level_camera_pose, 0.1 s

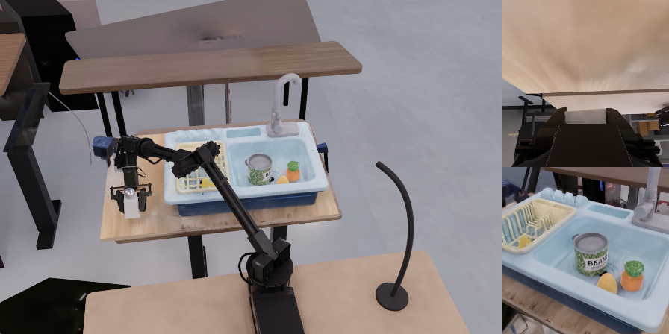R -283 908 865, 11 62 -78, 99 -3 12, 35. Camera 927, 0 67 74, 100 0 0
R429727466511562422599497512035

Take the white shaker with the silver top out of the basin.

R430730466513561422599495512000
